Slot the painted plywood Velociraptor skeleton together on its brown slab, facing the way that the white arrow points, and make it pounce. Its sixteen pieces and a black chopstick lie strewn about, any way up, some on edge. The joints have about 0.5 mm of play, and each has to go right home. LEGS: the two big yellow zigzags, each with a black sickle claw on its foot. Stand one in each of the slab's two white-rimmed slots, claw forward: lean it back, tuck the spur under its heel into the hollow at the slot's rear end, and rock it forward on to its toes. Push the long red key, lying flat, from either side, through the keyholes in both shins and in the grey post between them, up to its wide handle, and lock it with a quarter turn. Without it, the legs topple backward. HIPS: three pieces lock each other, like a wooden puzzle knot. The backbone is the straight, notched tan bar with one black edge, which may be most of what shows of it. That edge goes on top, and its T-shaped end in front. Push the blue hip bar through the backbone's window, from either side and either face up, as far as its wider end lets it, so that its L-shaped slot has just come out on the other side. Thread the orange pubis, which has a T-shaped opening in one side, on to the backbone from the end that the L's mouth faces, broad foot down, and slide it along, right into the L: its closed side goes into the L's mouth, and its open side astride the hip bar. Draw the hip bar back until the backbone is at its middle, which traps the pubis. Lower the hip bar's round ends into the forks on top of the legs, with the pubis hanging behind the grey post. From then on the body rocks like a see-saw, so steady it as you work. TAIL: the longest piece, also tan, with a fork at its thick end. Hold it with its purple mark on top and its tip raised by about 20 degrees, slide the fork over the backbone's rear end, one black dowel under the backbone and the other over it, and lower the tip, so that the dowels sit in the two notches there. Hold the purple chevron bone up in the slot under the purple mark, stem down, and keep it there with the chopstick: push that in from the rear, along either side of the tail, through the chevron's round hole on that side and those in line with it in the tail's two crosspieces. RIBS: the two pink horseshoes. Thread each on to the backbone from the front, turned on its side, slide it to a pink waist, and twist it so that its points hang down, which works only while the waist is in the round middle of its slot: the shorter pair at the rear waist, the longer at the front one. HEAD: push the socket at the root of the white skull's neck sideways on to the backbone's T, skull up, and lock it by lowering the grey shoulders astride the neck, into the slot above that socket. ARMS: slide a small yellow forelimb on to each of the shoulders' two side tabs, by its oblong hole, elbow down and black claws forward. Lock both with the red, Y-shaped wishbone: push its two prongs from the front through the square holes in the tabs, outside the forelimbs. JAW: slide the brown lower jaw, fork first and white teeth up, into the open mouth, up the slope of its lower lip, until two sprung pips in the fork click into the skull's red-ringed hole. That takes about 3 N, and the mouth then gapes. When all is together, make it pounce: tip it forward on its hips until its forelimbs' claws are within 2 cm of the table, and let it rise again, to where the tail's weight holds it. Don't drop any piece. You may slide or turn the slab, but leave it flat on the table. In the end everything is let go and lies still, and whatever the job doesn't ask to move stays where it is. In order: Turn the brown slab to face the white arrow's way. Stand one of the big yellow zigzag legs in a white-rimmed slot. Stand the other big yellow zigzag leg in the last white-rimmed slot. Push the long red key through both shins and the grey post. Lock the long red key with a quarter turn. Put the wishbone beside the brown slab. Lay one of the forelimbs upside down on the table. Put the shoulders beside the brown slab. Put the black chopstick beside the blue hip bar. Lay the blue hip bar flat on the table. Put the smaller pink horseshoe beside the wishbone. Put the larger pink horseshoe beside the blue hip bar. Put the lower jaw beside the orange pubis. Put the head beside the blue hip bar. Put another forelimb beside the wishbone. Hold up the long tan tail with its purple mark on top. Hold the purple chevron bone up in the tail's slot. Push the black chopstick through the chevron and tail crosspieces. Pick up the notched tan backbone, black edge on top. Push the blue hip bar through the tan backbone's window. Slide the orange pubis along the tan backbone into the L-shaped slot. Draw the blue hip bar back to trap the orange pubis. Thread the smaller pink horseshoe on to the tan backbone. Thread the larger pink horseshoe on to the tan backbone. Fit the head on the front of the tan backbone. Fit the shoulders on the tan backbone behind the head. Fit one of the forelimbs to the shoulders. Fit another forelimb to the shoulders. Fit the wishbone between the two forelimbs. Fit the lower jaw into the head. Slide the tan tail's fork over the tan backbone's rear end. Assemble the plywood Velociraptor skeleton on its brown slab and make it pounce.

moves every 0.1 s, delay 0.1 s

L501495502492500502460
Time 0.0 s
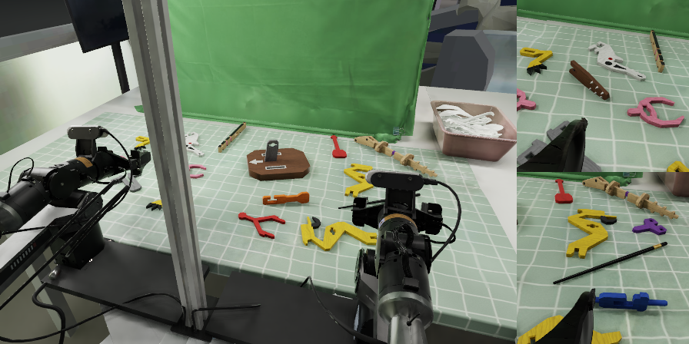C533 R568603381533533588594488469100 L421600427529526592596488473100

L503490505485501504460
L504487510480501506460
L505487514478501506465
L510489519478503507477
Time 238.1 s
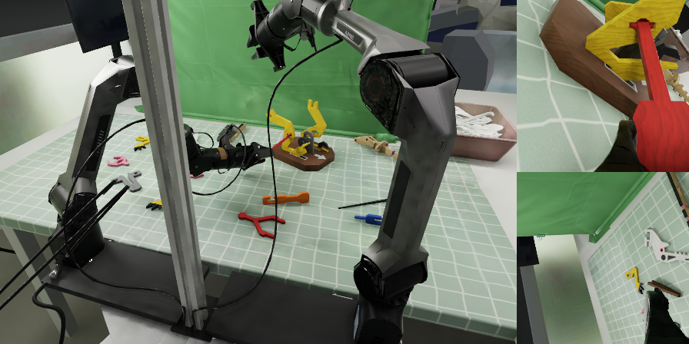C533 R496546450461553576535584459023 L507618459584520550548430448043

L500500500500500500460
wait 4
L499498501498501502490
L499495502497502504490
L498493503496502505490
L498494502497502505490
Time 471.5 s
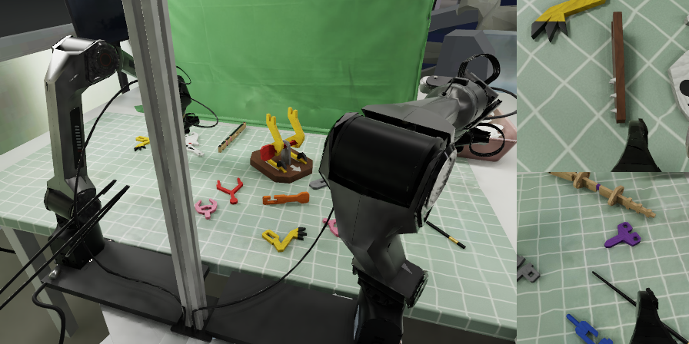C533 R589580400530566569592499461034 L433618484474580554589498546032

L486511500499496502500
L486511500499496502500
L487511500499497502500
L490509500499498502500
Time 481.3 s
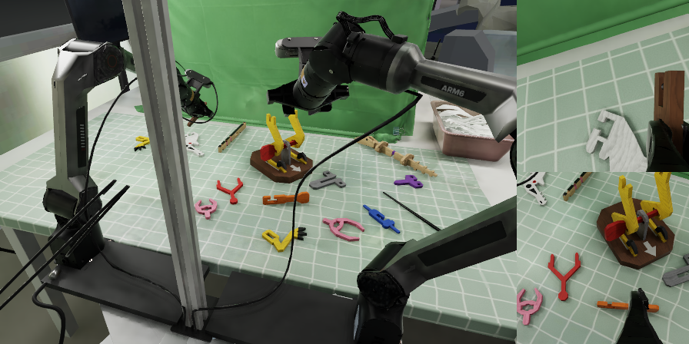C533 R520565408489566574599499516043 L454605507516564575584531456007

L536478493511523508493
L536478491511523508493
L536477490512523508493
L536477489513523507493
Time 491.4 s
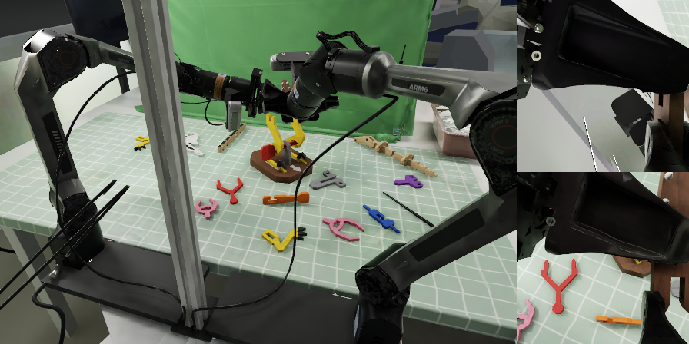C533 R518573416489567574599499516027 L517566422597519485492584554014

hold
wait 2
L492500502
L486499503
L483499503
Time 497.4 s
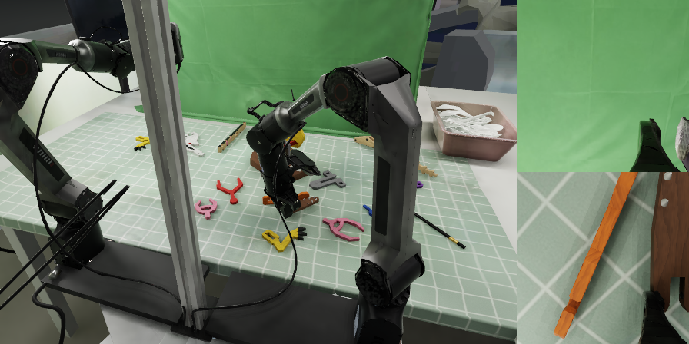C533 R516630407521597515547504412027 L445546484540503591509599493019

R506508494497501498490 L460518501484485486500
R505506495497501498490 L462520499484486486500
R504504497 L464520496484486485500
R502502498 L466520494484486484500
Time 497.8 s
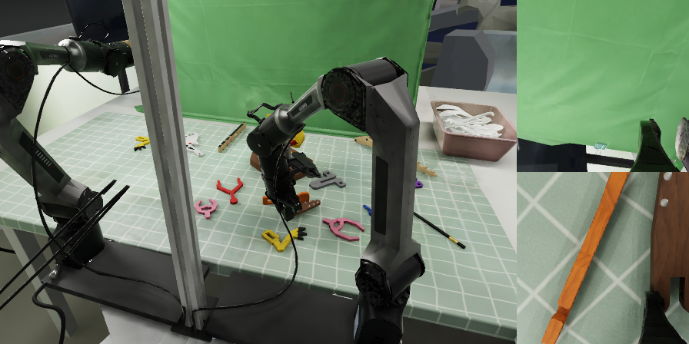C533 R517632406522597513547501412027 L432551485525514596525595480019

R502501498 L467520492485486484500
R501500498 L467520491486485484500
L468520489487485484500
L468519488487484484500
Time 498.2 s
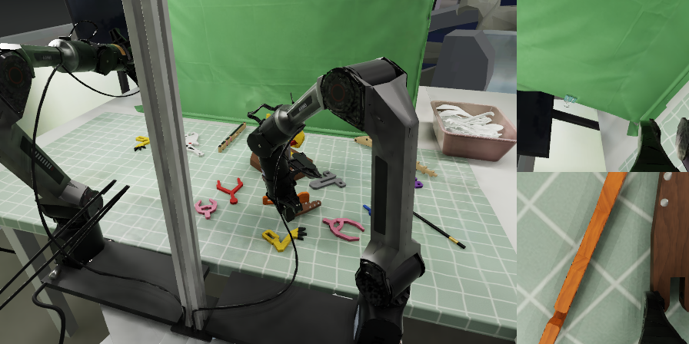C533 R518632405523597513546501411027 L421557482513526596544585471019

L470519486487484483500
L471520485488484484500
L474521482488485485500
L477522481488485484500
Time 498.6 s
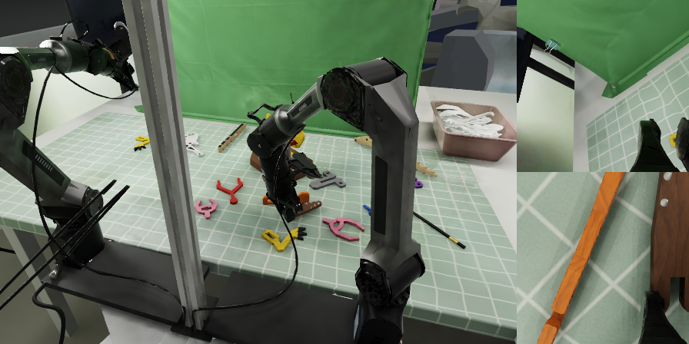C533 R518632405523597512546500411027 L411563478502537593564571470019

L482522479487487483500
L486522478487488481500
L493522477487490480500
L498521476488491480500
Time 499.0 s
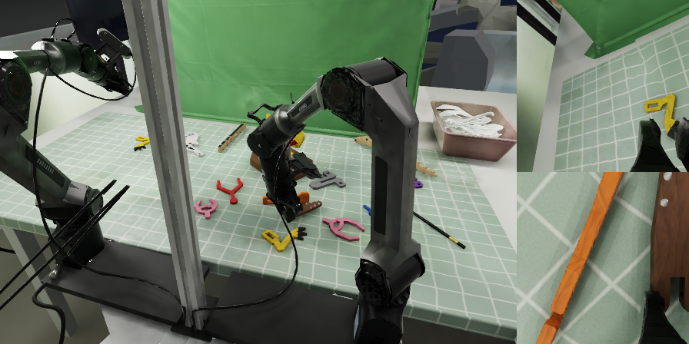C533 R518632405523597512546500411027 L405569471496549587580553473019

L503520476488492479500
L506519476488493479500
L510516478489495479500
L513512481491497481500
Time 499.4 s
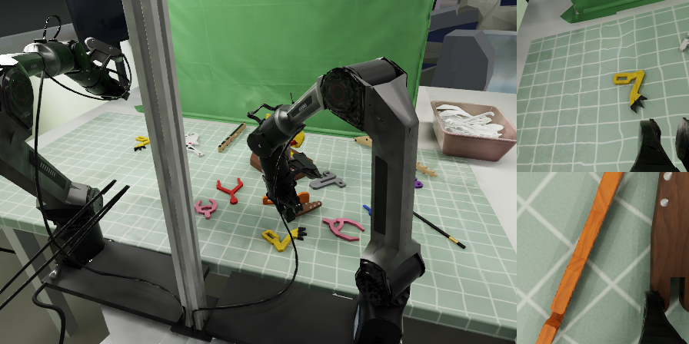C533 R518632405523597512546500411027 L404575463500560580592531477019

L513509484493498484500
L509506490496499490500
L509504492497500492500
L508503493497500493500
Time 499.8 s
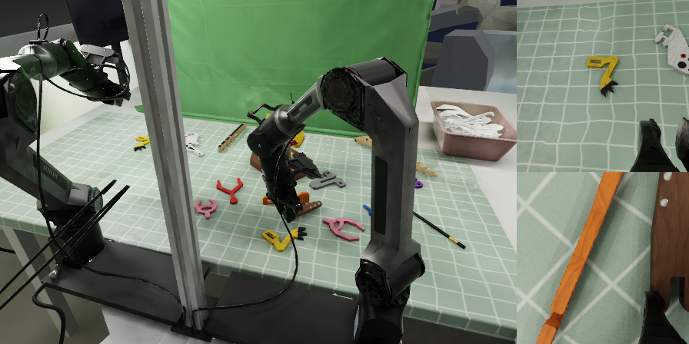C533 R518632405523597512546500411027 L407578459507565576597514479019

L509502493497501492500
L509502492497501492500
L510503492497501492500
L510503492497501492500
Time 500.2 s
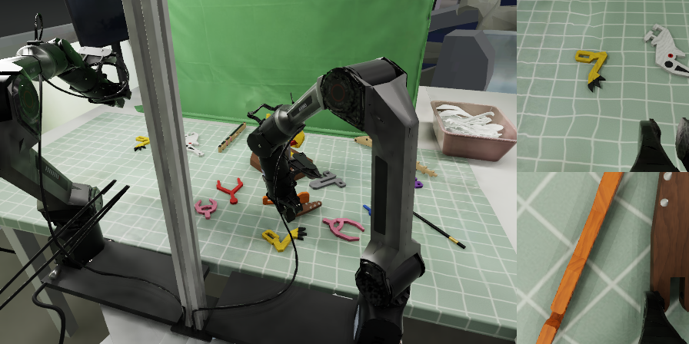C533 R518632405523597512546500411027 L409578457512566574598505480019

L508502495497501494500
L506501497498501497500
L504500498
L503500499
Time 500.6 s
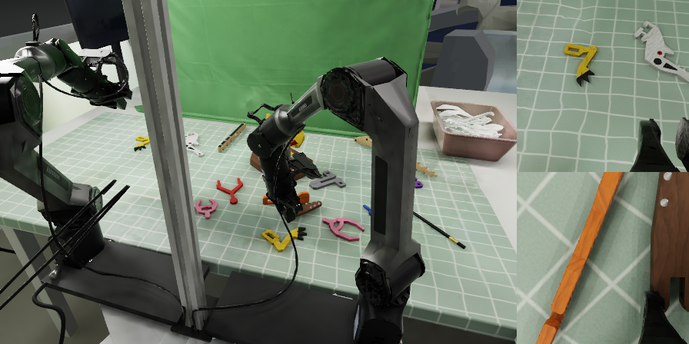C533 R518632405523597512546500411027 L411579455515567573598499480019

L502500499
L503500499
L502500499
hold
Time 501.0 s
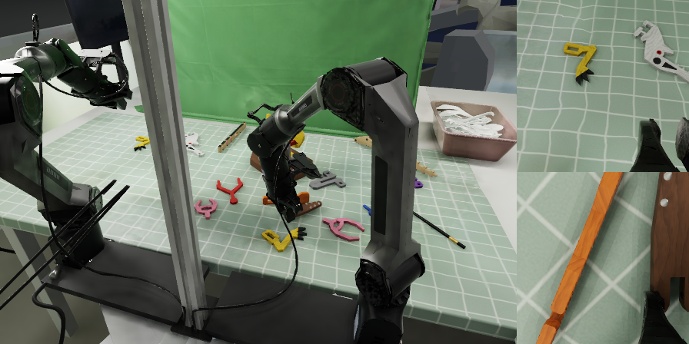C533 R518632405523597512546500411027 L411579455515567573598499480019

hold
hold
hold
hold
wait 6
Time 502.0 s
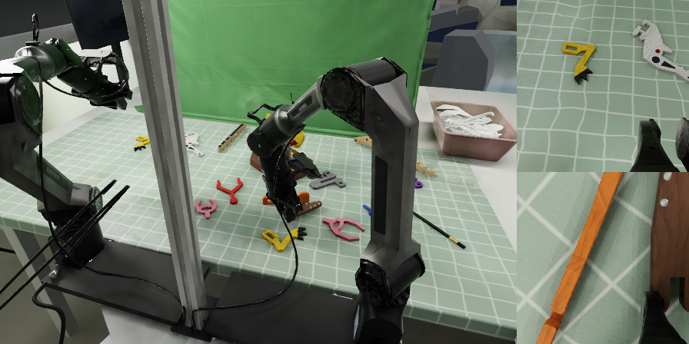C533 R518632405523597512546500411027 L411579455516567572598499480019

hold
R500503500
R500506500
R500508500
R500510500
R501511500
R501510500
R502509500
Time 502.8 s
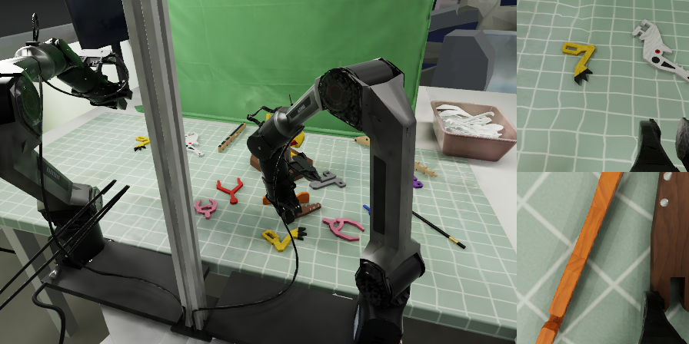C533 R518634405523597512545500411027 L411579455516567572598499480019

R502509500
R502507500
R502506500
R500500500500500500490
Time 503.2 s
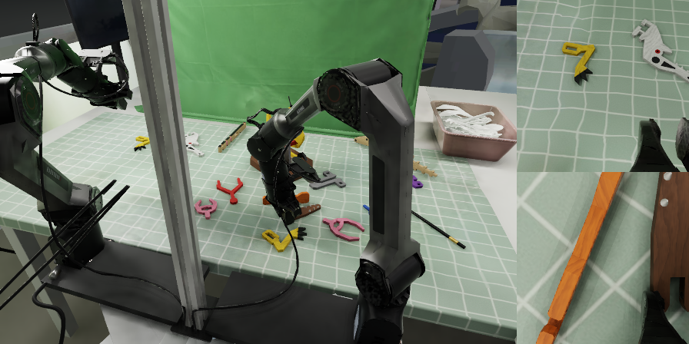C533 R518635405522597512545501411027 L411579455516567572598499480019

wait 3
R500501500500500500514
R500501500500500500512
R500500500500500500509
hold
hold
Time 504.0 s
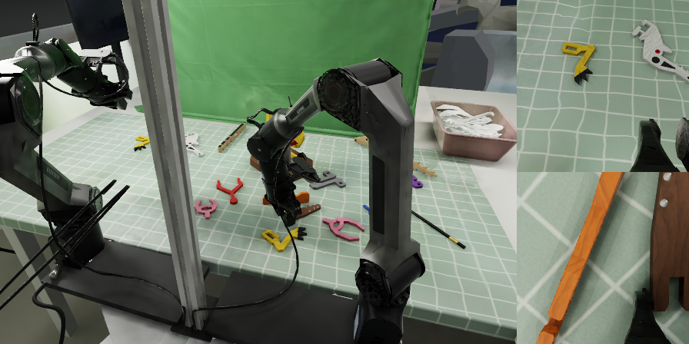C533 R518635405522597512545501411038 L411579455516567572598499480019

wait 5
L502508507493496497540
L503517514487493495540
L504525520482488494540
L503533523479486495530
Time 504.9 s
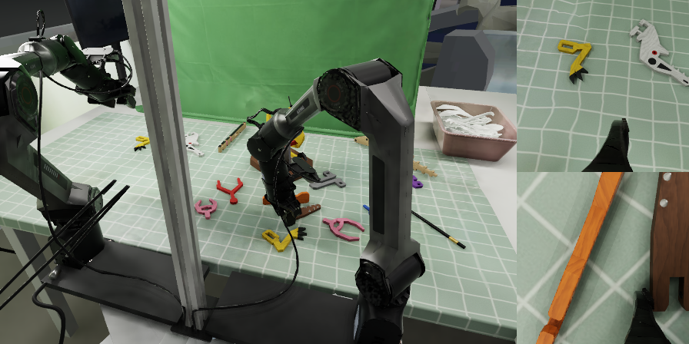C533 R518635405522597512545501411038 L413580458516571569598494483058

L504534525479484497518
L504533526481483500506
L506534527484481502500
L507534528486480504500
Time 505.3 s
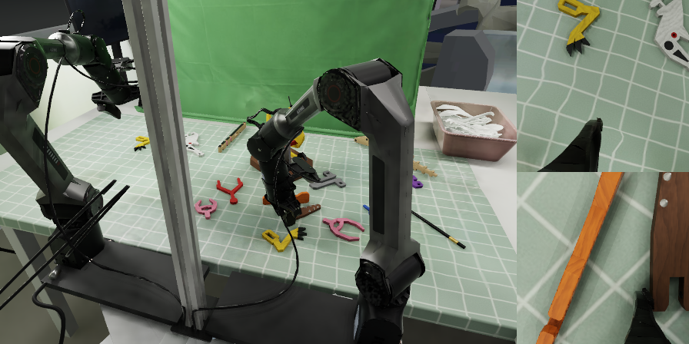C533 R518635405522597512545501411038 L415591466509584553599488502081

L510533529490481506500
L511532529493481507500
L507523520496487506500
L509522520498487506500
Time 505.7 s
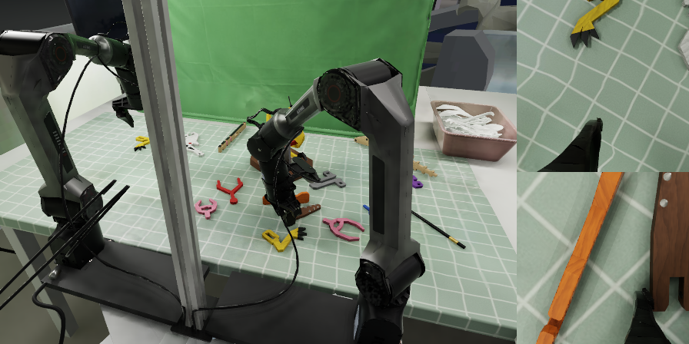C533 R518635405522597512545501411038 L420601475495590544597494523081

L512523523500487507500
L512520520500488506500
L514522520502489507500
L517522522504489507500
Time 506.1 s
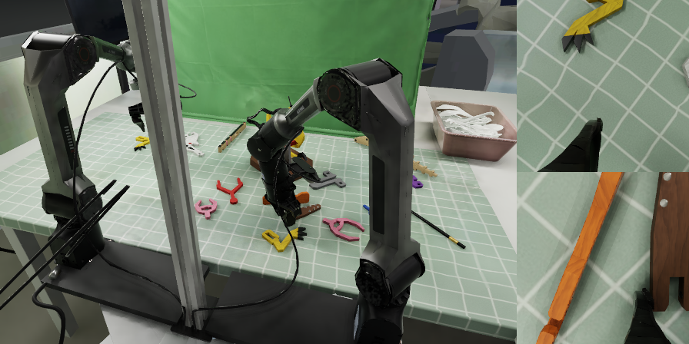C533 R518635405522597512545501411038 L425607482485589542594500535081

L516521520505489507500
L519521520507490506500
L521520520508490506500
L522520519508491506500
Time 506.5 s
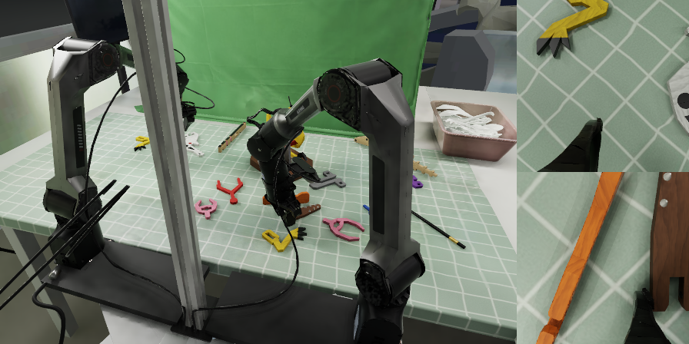C533 R518635405522597512545501411038 L432614489475586545589502545081

L513514513506494505500
L510511509506496504500
L510510508506496504500
L511510508506496503500
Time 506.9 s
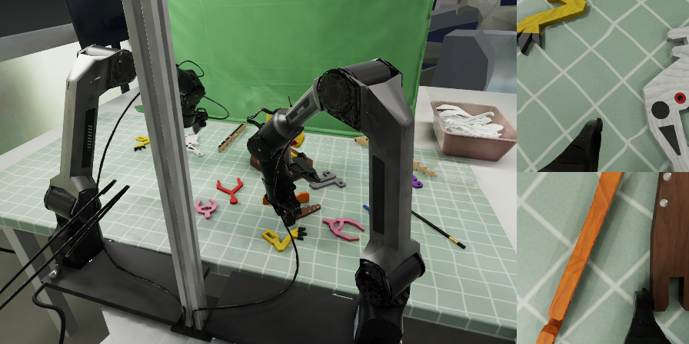C533 R518635405522597512545501411038 L438618493470582549586501551081

L510510507505497503500
L507508506504498503500
L505506505503498503500
L504506504503498503500
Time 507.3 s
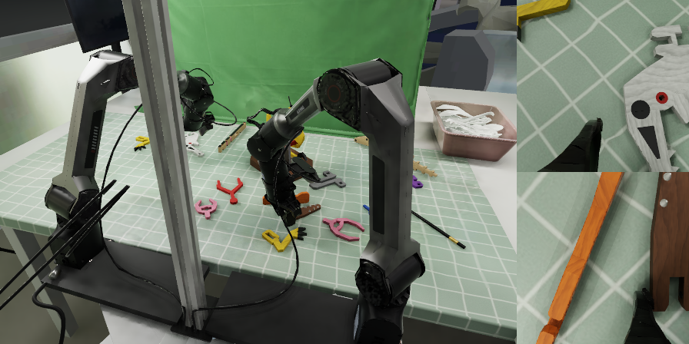C533 R518635405522597512545501411038 L443621495468579553584499554081

L504506504503498503500
L504506504503499503500
L503505504503499503500
L500504503502499503500
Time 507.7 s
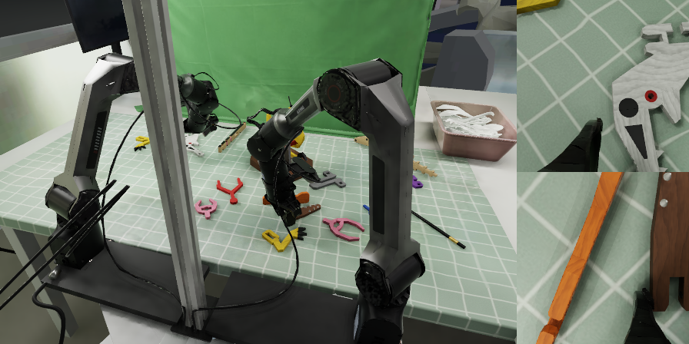C533 R518635405522597512545501411038 L445623496467577555583497555081

L498503502501499503500
L497502501500500503500
L497501500500500503500
L497502500500500503500
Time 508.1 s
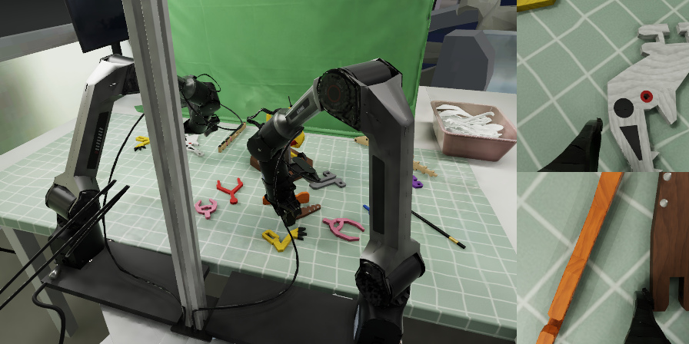C533 R518635405522597512545501411038 L446623497466576555583497556081

L497502500
L497502500
hold
hold
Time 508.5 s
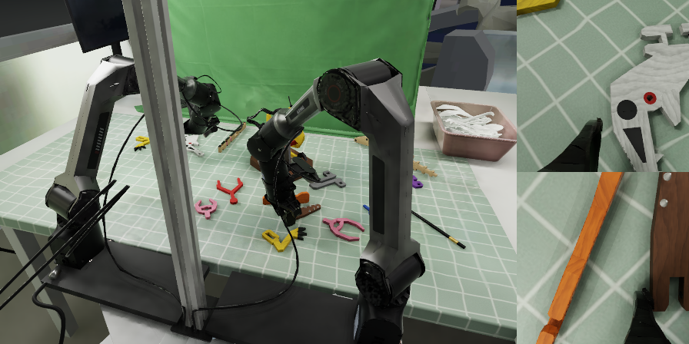C533 R518635405522597512545501411038 L445623497465576555583498555081

hold
hold
hold
L497508504
L494514508
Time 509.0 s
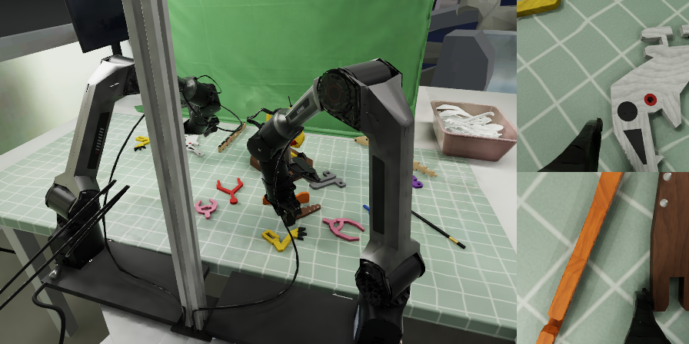C533 R518635405522597512545501411038 L445623497464575555583499556081

L494514509
L495513510
L495511511
L496509511
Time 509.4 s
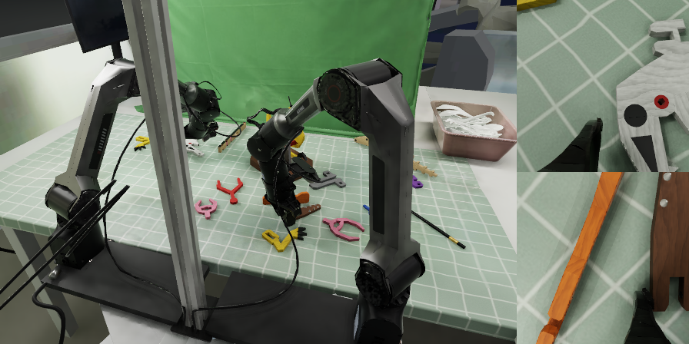C533 R518635405522597512545501411038 L443628498463575554583501555081

L496508510
L498505508
L498505507
L499506507
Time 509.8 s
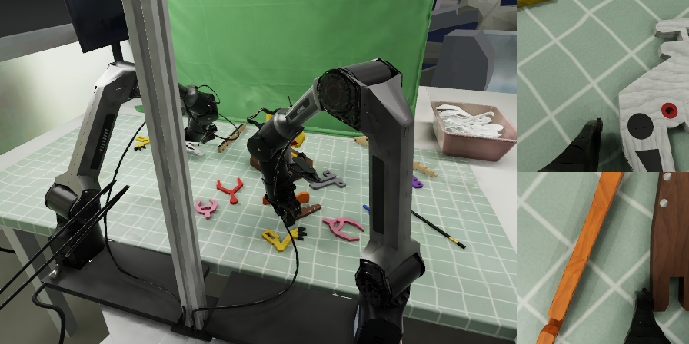C533 R518635405522597512545501411038 L442631500463575554583501555081

L499507507
L498507507
L499504506
L499502505
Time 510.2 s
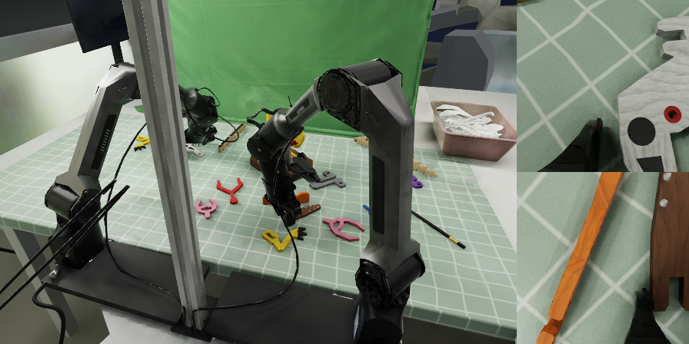C533 R518635405522597512545501411038 L442633501463575555583500555081

L499502503
L499502503
L499502503
L499502503
L500502502
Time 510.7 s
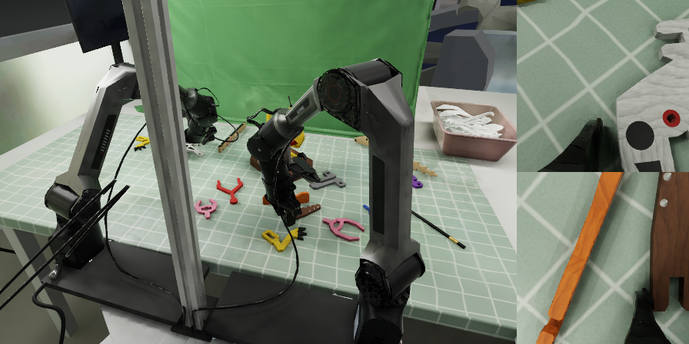C533 R518635405522597512545501411038 L442633501464575555583499555081

hold
hold
hold
L500501500500500500460
L500501500500500500460
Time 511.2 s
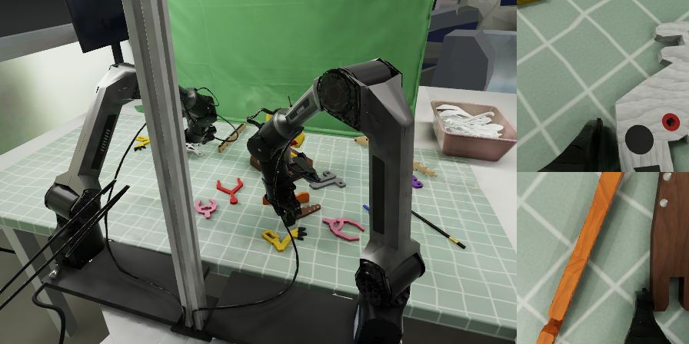C533 R518635405522597512545501411038 L441633502464575555583499555075

L500501499500500500460
L501501499500500500460
L501501499500500500460
L501501499500500500460
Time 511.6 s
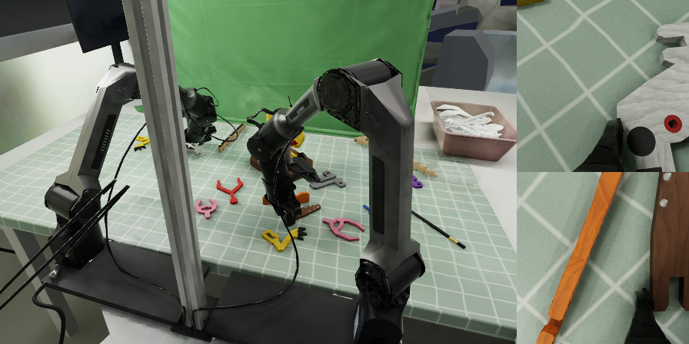C533 R518635405522597512545501411038 L441633502464575556583499555058

hold
hold
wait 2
R498487499 L501487500
R495473497 L501474500
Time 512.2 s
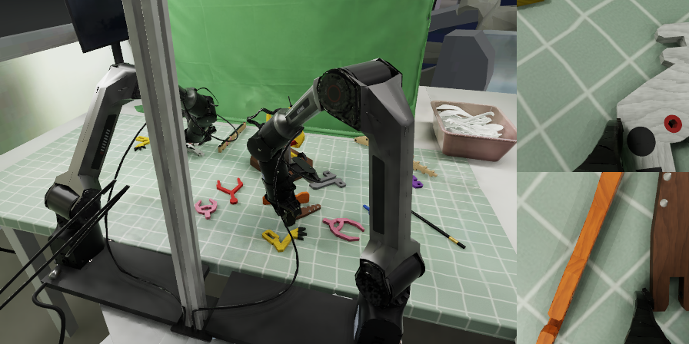C533 R518635405523597512545501411038 L441633502464575556583499556058

R499464499499498501500 L513465506501506503490
R504461500498496503500 L524456512503512505490
R515468504498492506500 L533455516505516508490
R526474507498490508500 L536457515506518509490
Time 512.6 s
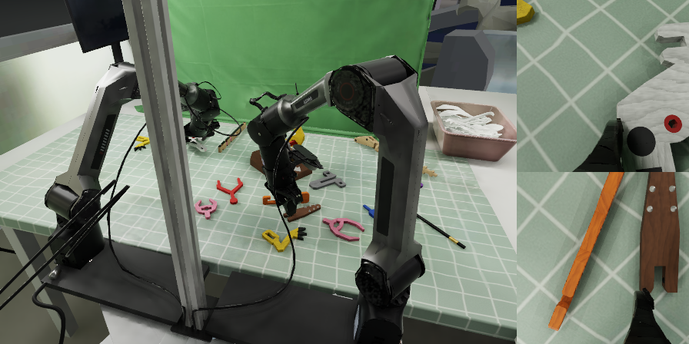C533 R518625405521597511546500411038 L446627504466574558587501549058

R525481508499491508500 L529463512505514508490
R527484507501490508500 L528465511505514509490
R528484507503489508500 L529464510505514510490
R525485507504489507500 L527468508505513510490
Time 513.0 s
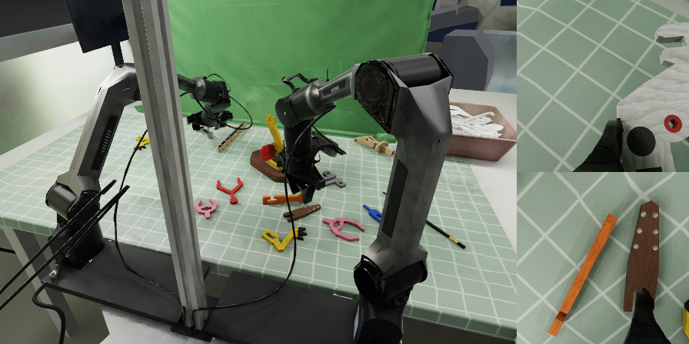C533 R527619407512599511553503415038 L457618508472569567594506533058

R526483507506489507500 L529466507505514510490
R527482506508489506500 L530464506506514511490
R526483506508489505500 L527465506506512510490
R526482506510489504500 L529463504506512511490
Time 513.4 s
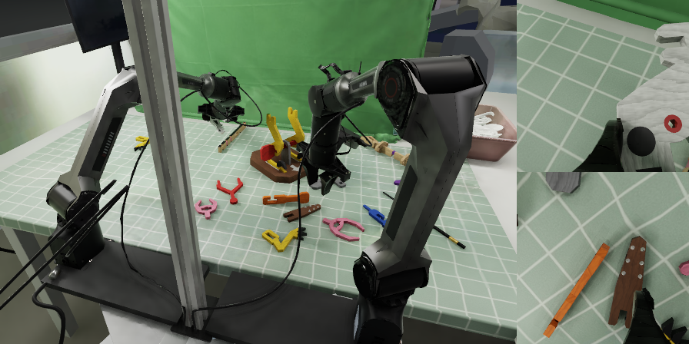C533 R537613409503599516561511422038 L467611511477563574597514517058

R528481505511489503500 L530462502506513511490
R527481505511490502500 L527463501506512510490
R528480504512490500500 L528461499507512510490
R530479503514490498500 L529460499508512511490
